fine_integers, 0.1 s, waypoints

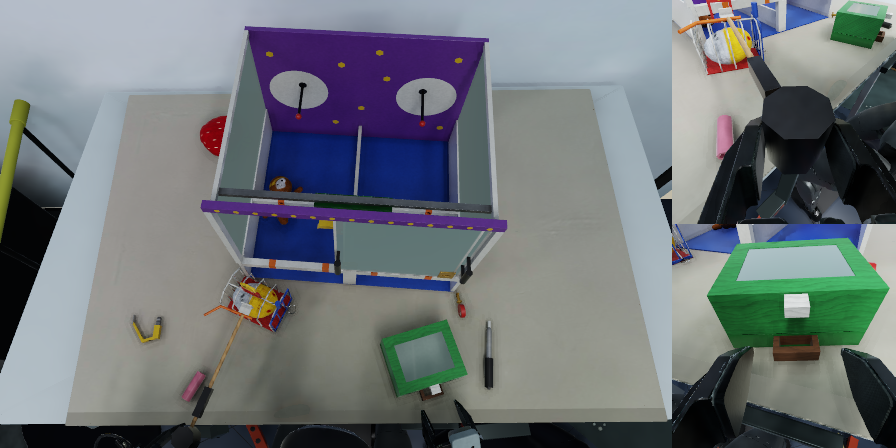R 102 -197 49, 91 23 -36, 24 -97 -1, 64. L 67 271 99, 68 -67 -30, -70 -71 1, 38. Camera 75 -10 1044, 39 1 -92, -2 -100 -1
10204,-19667,4939,-24542,-2939,-16894,6406,6677,27101,9877,20583,-8349,15013,3776

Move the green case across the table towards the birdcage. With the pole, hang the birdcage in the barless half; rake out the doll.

9778,-19805,5495,-23456,-2773,-18170,6488,6762,27107,9868,20627,-8307,15008,0
